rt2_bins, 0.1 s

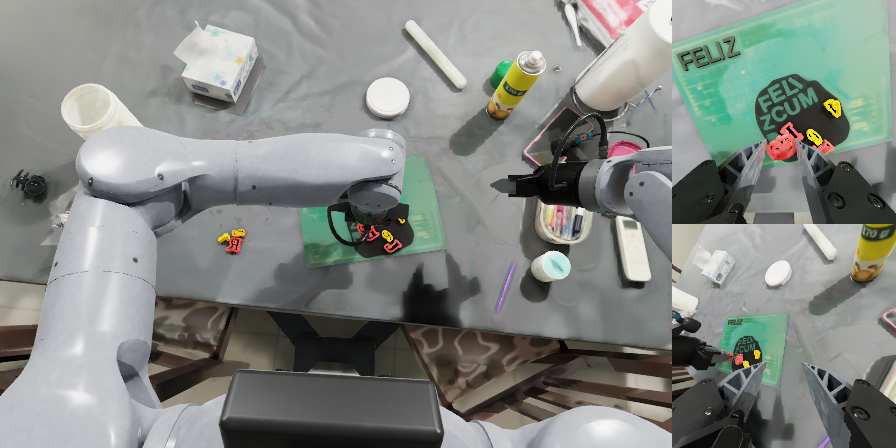R 390 -287 161, 31 49 -82, 29 -87 -41, 42. L 332 -47 55, -1 0 -100, -7 -100 0, 33. Camera 103 0 825, 28 2 -96, 5 -100 0

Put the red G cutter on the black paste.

0 128 128 128 128 128 128 124 129 110 127 128 128 122 174
